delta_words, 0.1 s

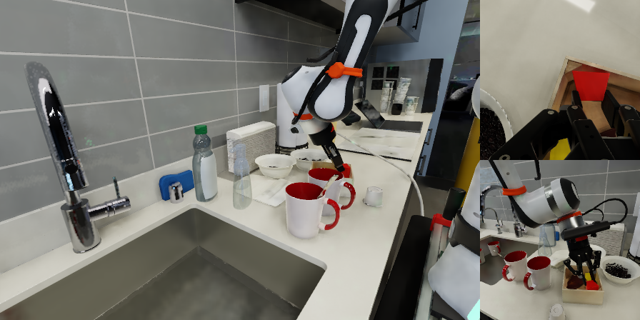R 313 287 714, 51 85 11, -4 15 -99, 29. Camera 519, -1 33 94, 100 4 0

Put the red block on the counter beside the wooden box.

R left 8 up 44 near 4 tipnear 1 tipleft 2 close 28
